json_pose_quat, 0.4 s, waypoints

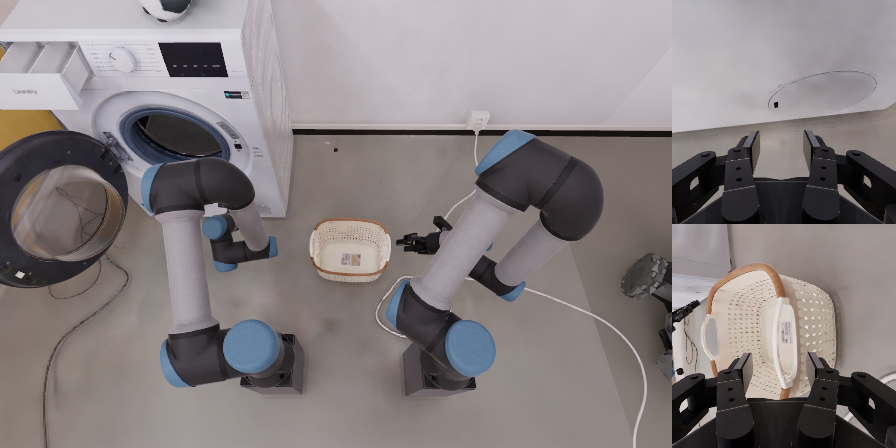R 407 -180 201, 22 74 -63, -8 -64 -77, 47. L 571 447 109, 59 -7 -81, -12 -99 1, 38. Camera -153 42 1373, 48 2 -87, 1 -100 -1
{"right": {"position": [0.407, -0.180, 0.201], "rotation": [0.419, -0.900, 0.081, -0.083], "gripper": 0.047}, "left": {"position": [0.571, 0.447, 0.109], "rotation": [0.021, 0.949, -0.054, 0.310], "gripper": 0.038}}

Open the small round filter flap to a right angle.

{"right": {"rotation": [0.418, -0.901, 0.081, -0.084], "gripper": 0.046}, "left": {"position": [0.574, 0.446, 0.105], "rotation": [0.020, 0.949, -0.054, 0.309]}}
